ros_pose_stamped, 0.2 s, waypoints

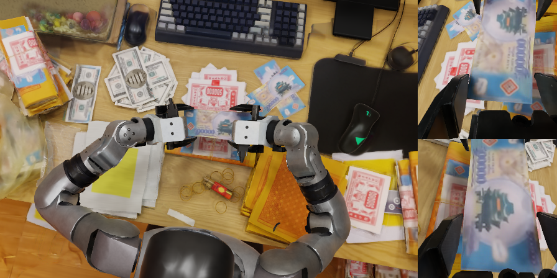R 292 -23 106, 15 73 -67, 94 11 33, 69. L 279 70 108, 39 -71 -59, -92 -25 -31, 62. Camera 80 -8 944, 20 4 -98, 19 -98 0
right_pose: {position: {x: 0.2918, y: -0.0228, z: 0.1062}, orientation: {x: -0.558, y: -0.723, z: -0.366, w: 0.181}}
right_gripper: {position: 0.0690}
left_pose: {position: {x: 0.2793, y: 0.0699, z: 0.1077}, orientation: {x: 0.663, y: -0.596, z: 0.428, w: 0.148}}
left_gripper: {position: 0.0616}

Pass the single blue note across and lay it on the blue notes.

right_pose: {position: {x: 0.2914, y: -0.0227, z: 0.1042}, orientation: {x: -0.560, y: -0.722, z: -0.363, w: 0.183}}
right_gripper: {position: 0.0483}
left_pose: {position: {x: 0.2793, y: 0.0698, z: 0.1078}, orientation: {x: 0.663, y: -0.595, z: 0.429, w: 0.147}}
left_gripper: {position: 0.0483}
